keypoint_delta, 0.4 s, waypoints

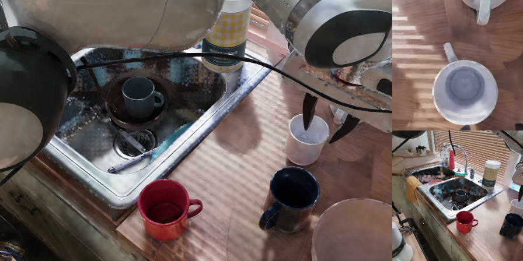R 226 585 468, -7 100 2, 81 7 -58, 45. Camera 716, 0 78 63, 100 0 0

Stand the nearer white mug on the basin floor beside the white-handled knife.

R514520501492498508500502504
